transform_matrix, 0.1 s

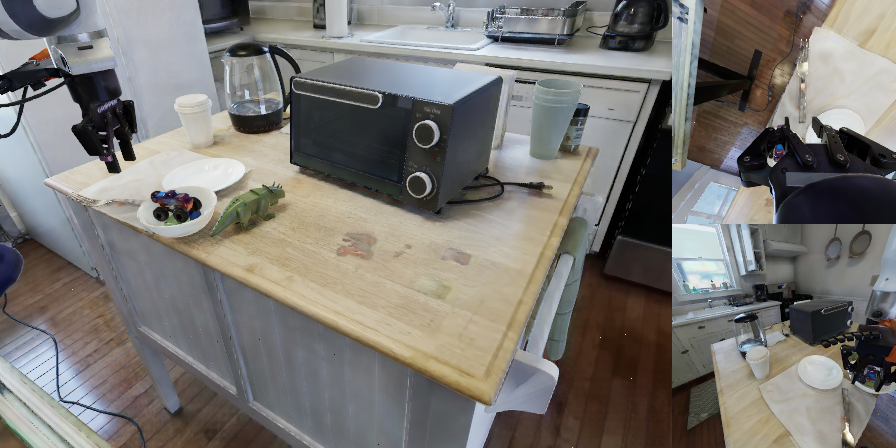R 399 151 108, 1 1 -100, 92 40 1, 46. Camera 19 -552 412, 70 46 -55, 52 -85 -4
matrix: -0.397 0.918 0.007 0.399 0.918 0.397 0.010 0.151 0.006 0.011 -1.000 0.108; gripper: 0.046

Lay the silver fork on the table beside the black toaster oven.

matrix: -0.412 0.911 -0.003 0.398 0.911 0.412 -0.002 0.186 -0.001 -0.003 -1.000 0.093
